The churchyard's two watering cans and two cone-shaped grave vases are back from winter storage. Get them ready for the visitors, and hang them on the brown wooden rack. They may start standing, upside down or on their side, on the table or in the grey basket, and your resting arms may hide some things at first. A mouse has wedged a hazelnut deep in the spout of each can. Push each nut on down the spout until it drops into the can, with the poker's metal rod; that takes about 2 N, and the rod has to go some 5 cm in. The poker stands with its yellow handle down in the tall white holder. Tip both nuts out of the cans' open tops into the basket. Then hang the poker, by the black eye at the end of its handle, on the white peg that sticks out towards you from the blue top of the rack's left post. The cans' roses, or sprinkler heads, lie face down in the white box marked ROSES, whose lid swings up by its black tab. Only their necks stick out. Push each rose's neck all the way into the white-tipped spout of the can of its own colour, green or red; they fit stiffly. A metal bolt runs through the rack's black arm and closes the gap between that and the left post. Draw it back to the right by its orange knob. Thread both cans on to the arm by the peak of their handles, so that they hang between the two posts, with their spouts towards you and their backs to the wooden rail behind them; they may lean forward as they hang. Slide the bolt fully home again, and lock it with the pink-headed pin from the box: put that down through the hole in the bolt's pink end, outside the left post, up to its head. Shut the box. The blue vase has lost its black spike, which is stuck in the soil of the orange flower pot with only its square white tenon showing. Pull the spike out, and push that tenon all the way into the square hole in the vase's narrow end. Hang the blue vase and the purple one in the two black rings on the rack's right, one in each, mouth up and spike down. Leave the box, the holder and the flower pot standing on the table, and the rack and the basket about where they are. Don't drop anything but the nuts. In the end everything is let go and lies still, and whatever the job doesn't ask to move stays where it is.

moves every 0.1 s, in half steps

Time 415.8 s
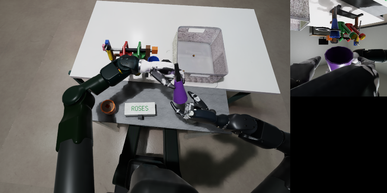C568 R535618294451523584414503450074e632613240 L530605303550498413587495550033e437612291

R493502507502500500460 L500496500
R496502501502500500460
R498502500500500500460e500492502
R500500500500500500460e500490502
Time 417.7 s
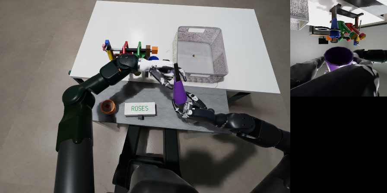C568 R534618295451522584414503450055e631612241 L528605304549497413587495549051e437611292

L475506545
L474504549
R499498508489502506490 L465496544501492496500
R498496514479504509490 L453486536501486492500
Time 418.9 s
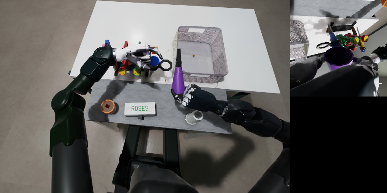C568 R533617303451551571413465465055e628607247 L508598321564490424574485565051e427613288

R496476537468512517490 L498508500
R496478537468510517490 L500508500
R496482535468510515490 L498508500
R495486533466508514490 L498508500
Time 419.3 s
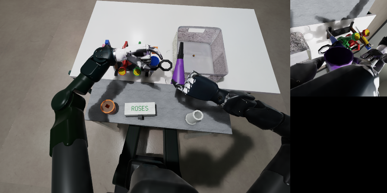C568 R533613310450561562416448483055e626605251 L508598321564490424574485565051e427613288

R493486530466508516490 L498508500
R493486532468508515490 L500508500e504514497
R493486532468508515490e483474521 L500508500e504514497
R495488531466508516490e483472521 L500510498
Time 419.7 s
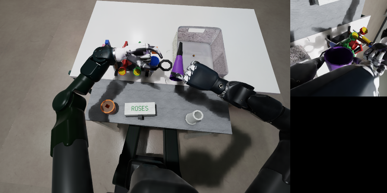C568 R532610316444569546424435505055e622602255 L508597321565490424574484565051e428614288

R495484533468508513490 L499512496
R496482535468510515490 L500512498
R493486532466508516490 L500508498
R493488530466508516490 L500506498
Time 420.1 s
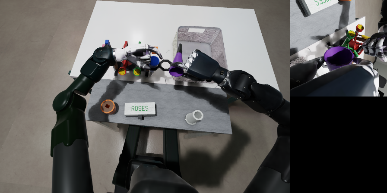C568 R532608322439572532433431527055e619599258 L508597321565490424574484565051e428614288

R493488532466506516490 L500508500
R493486530466506516490 L500508500
R493486532466508516490 L500508500
R493486530466508516490 L500506500
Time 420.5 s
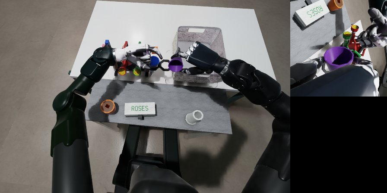C568 R531606328432571516443434548055e615598262 L508597321565490424574484565051e428614287

R493486532466508516490 L500506498
R493486534466510516490 L500506498
R496486535464510516490 L500506500
R496488537464512516490 L500508500
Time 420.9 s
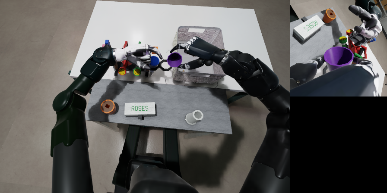C568 R530603332424565502452442566055e610597266 L508598321565490424574484565051e428614287

R497488541464514516490 L500506500
R496490539464512516490 L500506500
R496490537462512516490 L500506500
R496490537462512514490 L500506498
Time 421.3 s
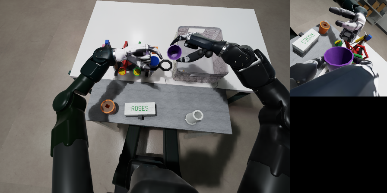C568 R530601338418556493461454580055e605597269 L508598321565490424574484565051e428614287

R494490537462512514490 L500506498
R494488537462512516490 L500506500
R494490535462512516490 L500506500
R493492534464512514490 L500504500
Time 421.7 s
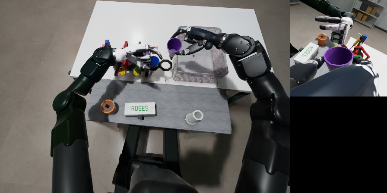C568 R529599345411543485472475592055e597595274 L508598321565490424574484565051e428614287

R493492530468510513490 L500504500
R491494522475508510490 L500504500
R493496517479506508490 L500504498
R497498517479506508490 L500504498
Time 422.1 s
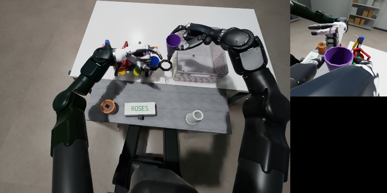C568 R529598348408535482476486596055e592594276 L508598321565490424574484565051e428614287

R497496517479506508490 L500504500
R497502517479506508490 L500504500
R494504515479506509490 L500504500
R496506511487506506490 L500504500
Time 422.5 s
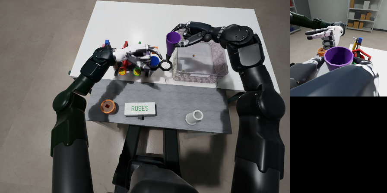C568 R528598351406527481480497598055e586593278 L508598321565490424574484565051e428614287

R495506505492504501490 L500504500
R498504502 L500504500
L500504500
L500504500
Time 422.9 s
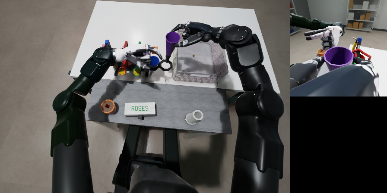C568 R528598351405527482480498598055e586593278 L508598321565490424574485565051e428614287

L500504500
hold
hold
hold
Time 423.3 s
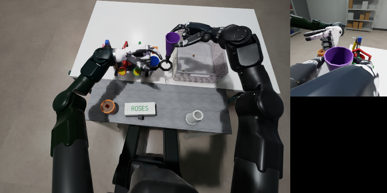C568 R528598352405526482481500598055e586593278 L508598321565490424574485565051e428615287

hold
R502530502
R500560500498500500490
R502558498
R502566498
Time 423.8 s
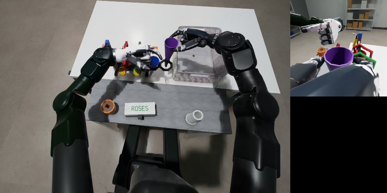C568 R528607352405525482482502598055e587598278 L508598321565490424574485565051e428615287

R500568498
R497572496
R499578494
R499570496
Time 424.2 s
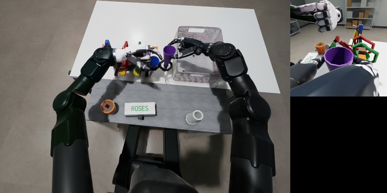C568 R528619352405526482482502598055e587606278 L508598321565490424574485565051e428615287

R497560496
R497538496
R497528496
R500526498
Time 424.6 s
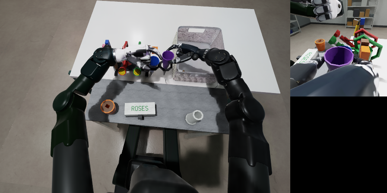C568 R528626352405525482482503598055e587610278 L508598321565490424574485565051e428615287

R500526498
R500526498
R499516496
R497512496
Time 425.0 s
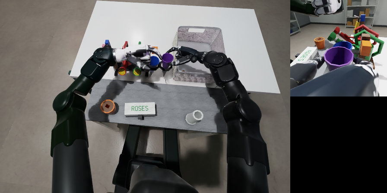C568 R528630352405525482482503598055e586612278 L508598321565490424574485565051e428615287

R500512498
R500514498
R497516496
R497516496
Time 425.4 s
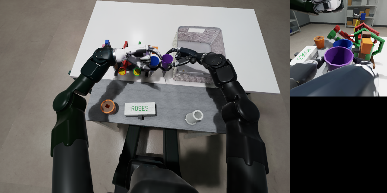C568 R528632352405525482482503598055e586614278 L508598321565490424574485565051e428615287

R499510496
hold
hold
hold
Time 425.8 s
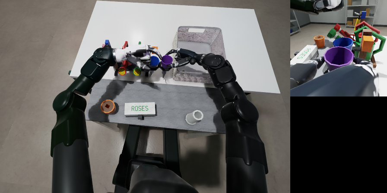C568 R528634352405525482482503598055e586615278 L508598321565490424574485565051e428615287

hold
hold
hold
hold
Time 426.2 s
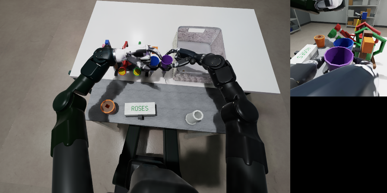C568 R528633351405526481481501598055e586615278 L508598321565490424574485565051e428615287

hold
R500500500498500500531
R500500500498500500531
R500498500500500500522
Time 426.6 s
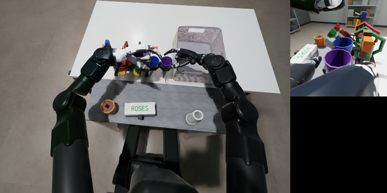C568 R528634352405526482481501598073e586615278 L508598321565490424574485565051e428615287

R498500498500500500505
hold
hold
hold
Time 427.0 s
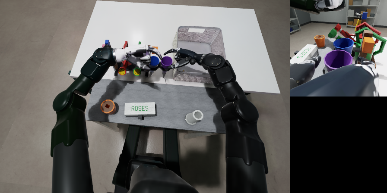C568 R528633351405526481481501598074e585614278 L508598321565490424574485565051e428615287

R513496504
R530492507
R544488511
R551482512
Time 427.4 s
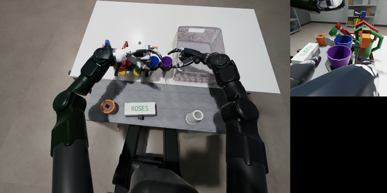C568 R535633352405526481481502598074e585613278 L508598321565490424574485565051e427615287

R532484511 L487518480498500498500
R507488507 L471534460495498497500
R492492501 L470536466495496497500
R491494497 L464538467495494497500
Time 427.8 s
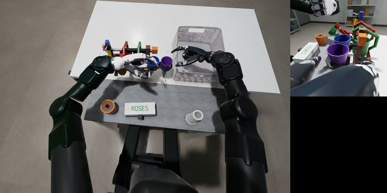C568 R537632354405526482482502598074e583611279 L505604315564487424574486565051e421620282

R496496499 L463538459495494495500
L457546450493494495500e452556441
L469534471495494497500e470546456
R498496498 L472530476493496497500
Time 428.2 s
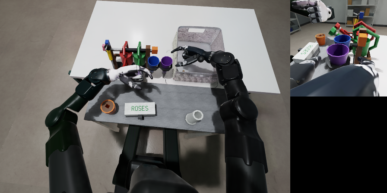C568 R537632353405526482482502598074e583611279 L499610307565483426573485567051e414628274

L475528474495496497500
L475526472497496496500
L476526478497496496500
L486514488e492524475
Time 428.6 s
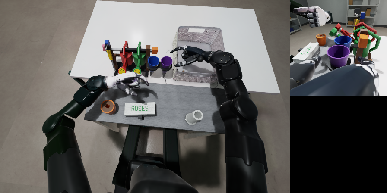C568 R536631353405526481481501598074e583611279 L495615302566481427571486568052e410632269

L489510492e496524478
L488506490498498498500
L490512486
L490512487498498498500
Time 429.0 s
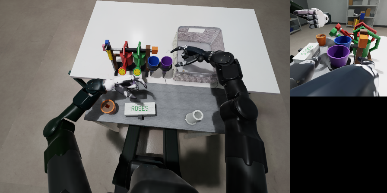C568 R536631353405526481481501598074e583611279 L494616300566480428571486569052e410635266

L490510491
L490508491
L490506491e499518480
L493504495500496498500e501518484
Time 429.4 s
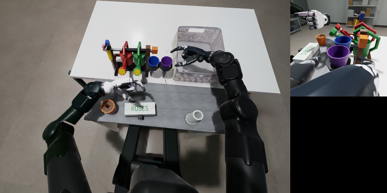C568 R536631353405526481481501598074e583611279 L492618298567480429570486570052e409637263

L496500499
hold
hold
hold
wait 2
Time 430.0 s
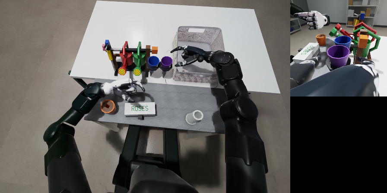C568 R536631353405526481481501598074e583611279 L492619298567479429570486570052e409638262

hold
hold
hold
hold
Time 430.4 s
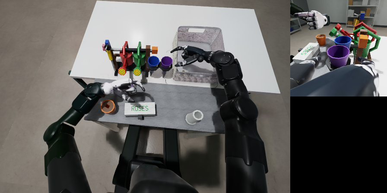C568 R536631353405526481481501598074e583611279 L492619298567479429570486570052e409638262

hold
hold
hold
hold
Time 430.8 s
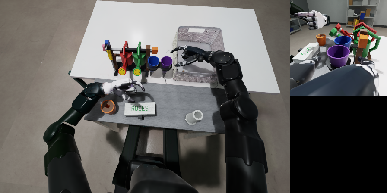C568 R536631353405526481481501598074e583611279 L492619298567479429570486570052e409638262

done
